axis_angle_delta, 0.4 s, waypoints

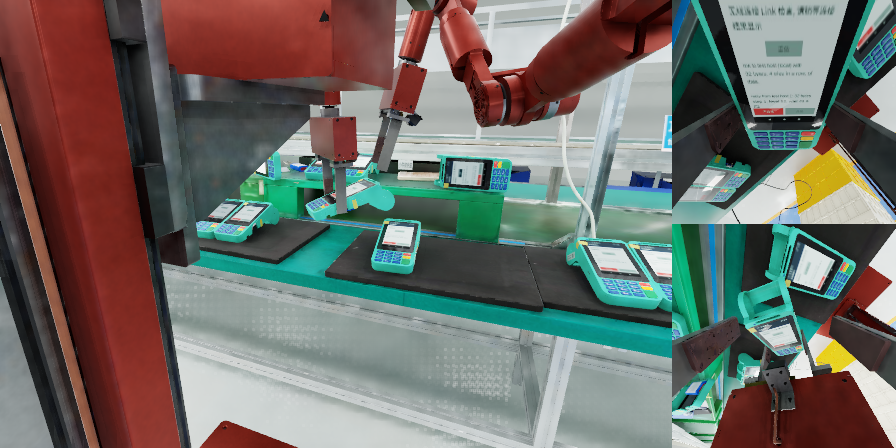R 377 -60 193, -10 23 -97, -93 -38 1, 93. L 341 23 108, 3 -4 -100, -76 -65 0, 73. Camera -317 -246 284, 88 36 -30, 38 -93 0

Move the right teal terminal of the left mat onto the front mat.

right position: 0.1 0.1 0.1; rotation: 0.22 -0.97 -0.10 0.5; gripper: 9.4
left position: 1.5 -1.5 1.0; rotation: -0.03 -0.04 -1.00 18.6; gripper: 5.5
